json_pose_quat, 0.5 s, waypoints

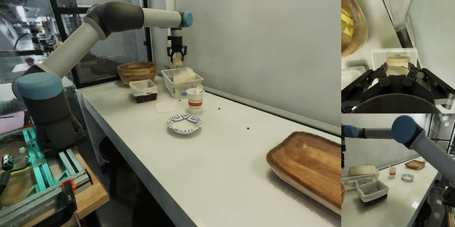R 831 220 186, 0 0 -100, 88 -48 0, 65. Camera -52 -685 418, 59 67 -46, 73 -68 -5
{"arm": {"position": [0.831, 0.220, 0.186], "rotation": [0.000, 0.860, 0.510, 0.002], "gripper": 0.065}}

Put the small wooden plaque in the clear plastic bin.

{"arm": {"position": [0.827, 0.219, 0.135], "rotation": [-0.001, 0.860, 0.510, 0.000], "gripper": 0.024}}
